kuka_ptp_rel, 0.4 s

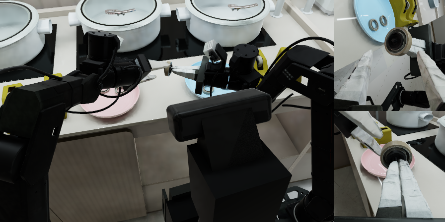R joints 19 115 -42 -73 39 0, 401 -78 169, 52 86 0, 86 -52 -1, 4. L joints -33 118 -85 -7 -34 -45, 401 -29 177, 34 -85 -39, -32 -50 80, 56. Camera -124 101 658, 61 -18 -77, -28 -96 0

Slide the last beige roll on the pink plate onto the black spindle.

R: GRIP(0.0)
L: PTP_REL {A1 -3.63, A2 -1.64, A3 -8.30, A4 15.63, A5 11.86, A6 12.64}
L: GRIP(27.4)
